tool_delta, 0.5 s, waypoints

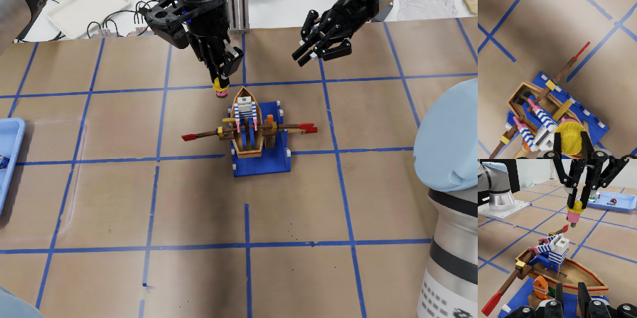R 112 475 458, -77 43 -47, -52 0 85, 19. L -61 448 383, 5 98 -17, -70 16 70, 23. Camera 698, -5 91 41, 100 5 0

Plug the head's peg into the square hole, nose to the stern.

R500500500500500500501 L468467506494497481477
